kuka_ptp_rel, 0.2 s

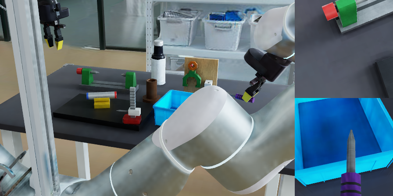R joints 7 2 -7 134 -29 50 -50, 507 -400 134, 21 45 -87, 92 -39 2, 16. L joints -21 -26 23 88 35 21 9, 620 332 220, 8 -3 -100, -38 -93 0, 43. Camera -563 -394 560, 88 27 -39, 29 -96 -1

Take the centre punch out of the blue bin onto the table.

R: PTP_REL {A1 -3.53, A2 -2.34, A3 -3.61, A4 2.13, A5 -2.43, A6 7.98, A7 -0.66}
R: GRIP(0.0)
L: GRIP(44.1)
